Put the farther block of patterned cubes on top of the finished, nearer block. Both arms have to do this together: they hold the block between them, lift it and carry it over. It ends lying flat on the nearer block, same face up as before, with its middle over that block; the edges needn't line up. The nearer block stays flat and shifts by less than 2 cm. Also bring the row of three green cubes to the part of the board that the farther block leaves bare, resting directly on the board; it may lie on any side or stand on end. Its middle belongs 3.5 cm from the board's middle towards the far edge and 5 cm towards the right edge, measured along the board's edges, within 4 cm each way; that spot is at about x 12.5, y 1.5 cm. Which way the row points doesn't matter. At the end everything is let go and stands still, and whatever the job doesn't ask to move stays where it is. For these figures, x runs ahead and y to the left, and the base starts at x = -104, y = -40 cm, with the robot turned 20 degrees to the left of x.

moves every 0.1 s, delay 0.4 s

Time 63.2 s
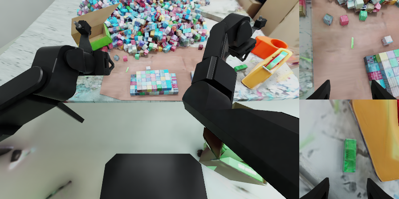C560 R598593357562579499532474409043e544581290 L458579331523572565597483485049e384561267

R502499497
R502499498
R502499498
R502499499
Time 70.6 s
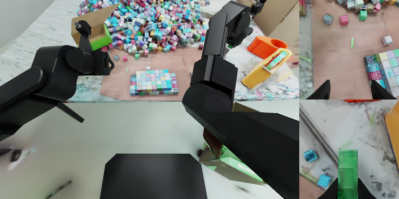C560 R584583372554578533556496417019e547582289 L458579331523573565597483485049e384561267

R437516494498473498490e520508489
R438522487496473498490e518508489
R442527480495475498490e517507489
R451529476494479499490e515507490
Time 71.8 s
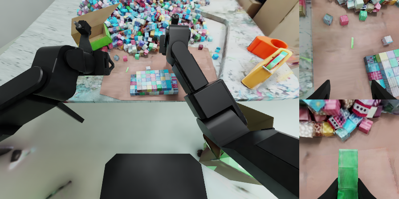C560 R518593368503581559600501494019e558587283 L458579331523573565597483485049e384561267

R510509497
R508508497
R503504498
hold
hold
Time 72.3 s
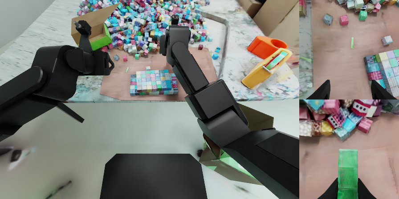C560 R520595367504581559600500494019e559587283 L458579331523573565597483485049e384561267

hold
R500507500
R500514500
R500513499
R500514499497500500490
R500512501e504497502
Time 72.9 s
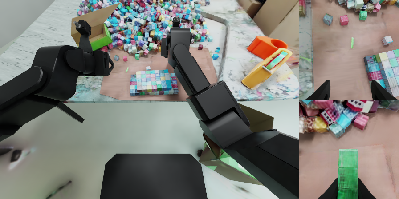C560 R521596367504581559600500494019e560588282 L458579331523573565597483485049e384561267

R501513500e505497501
R504512501
R503509501
R502511500
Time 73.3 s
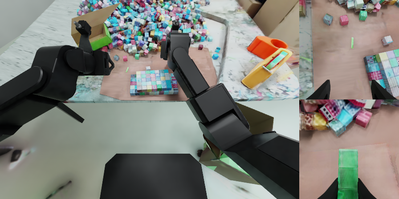C560 R519600367502581558600502494019e560589281 L458579331523573565597483485049e384561267

R501511499
R501512499
R501508500e503497502
R500505500e503496503
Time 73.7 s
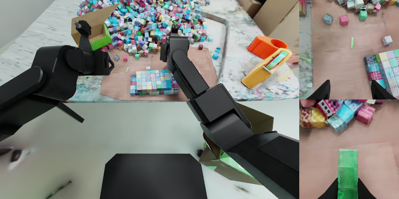C560 R520603367503581559600501494019e561589281 L458579331523573565597483485049e384561267

R503501502
R504500502
R504500502
R503499503
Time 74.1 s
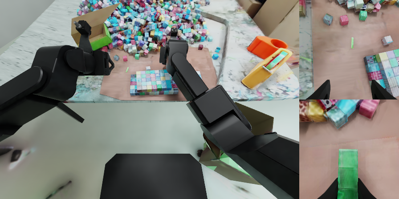C560 R519606366502582557600501495019e562589280 L458579331523573565597483485049e384561267

R503500502
R501499502
R501497502
R500497501
R500497501
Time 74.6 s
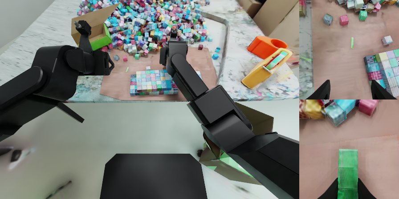C560 R520607366503582557600500494019e562589281 L458579331523573565597483485049e384561267

R500497501
R500498500
R500498501
hold
R500499500500500500524
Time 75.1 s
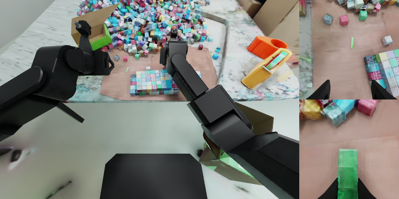C560 R520607367503582557600500494019e562589281 L458579331523573565597483485049e384561267

R500499500500500500524
R500499500500500500521
hold
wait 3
R500494500
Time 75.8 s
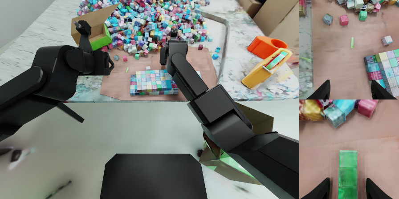C560 R520607367503582557600500494042e562589281 L458579331523573565597483485049e384561267

R500488500
R501475500
R502464500
R511458496507499500500
R521459492510499500500
R532465484511499500500e539498489
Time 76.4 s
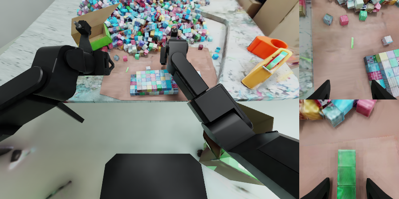C560 R521605366504584555600499493042e563588282 L458579331523573565597483485049e384561267

R536468479511499500500e543500483
R528479479508498500500
R515486483506499501500
R503494490503499502500
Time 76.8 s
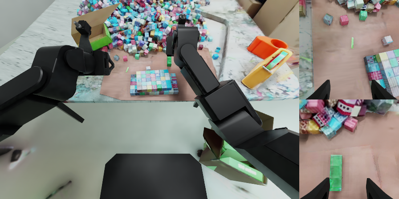C560 R529588365505577564600499493042e571586282 L458579331523573565597483485049e384561267

R500498494
R500501496
R500502496
R500502496
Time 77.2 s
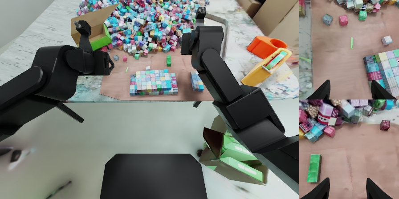C560 R538582359506571570600498494042e581585278 L458579331523573565597483485049e384561267

R500502496
R499501497
hold
hold
hold
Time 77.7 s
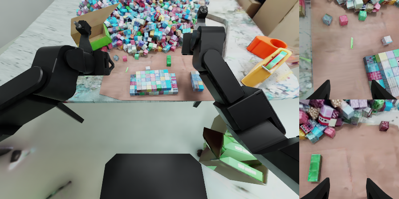C560 R538582359505571570600499494042e581586278 L458579331523573565597483485049e384561267

hold
hold
hold
hold
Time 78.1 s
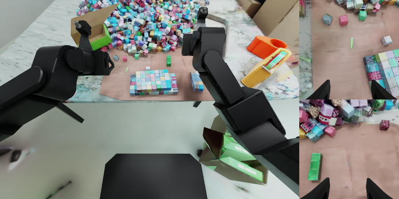C560 R538582359505571571600499494042e581586277 L458579331523573565597483485049e384561267

hold
hold
hold
hold
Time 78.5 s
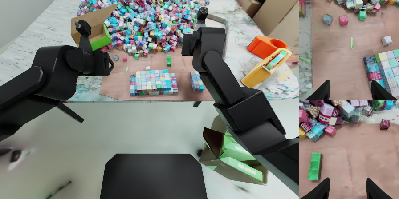C560 R538582359505571571600499494042e581586277 L458579331523573565597483485049e384561267

hold
hold
hold
hold
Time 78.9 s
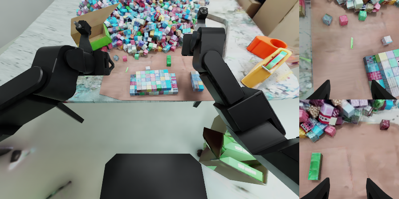C560 R538582359505571570600499494042e581586277 L458579331523573565597483485049e384561267

done
